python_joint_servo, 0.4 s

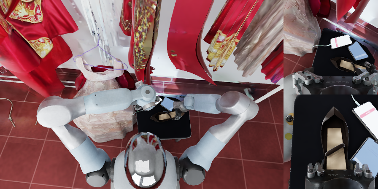R joints -109 -56 38 110 64 -4 -23, 378 -228 507, 0 24 -97, 100 1 0, 64. L joints 94 70 -99 -111 143 -10 -71, 353 -24 812, 22 -6 -97, 34 -93 13, 103. Camera 2 5 1747, 41 0 -91, -2 -100 -1
right.servo_j([-1.909, -0.977, 0.665, 1.913, 1.125, -0.068, -0.406])
right.gripper.move(0.064)
left.servo_j([1.647, 1.216, -1.734, -1.940, 2.489, -0.170, -1.239])
left.gripper.move(0.103)

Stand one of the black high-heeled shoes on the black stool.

right.servo_j([-1.973, -0.977, 0.674, 1.885, 1.112, -0.053, -0.375])
right.gripper.move(0.023)
left.gripper.move(0.104)
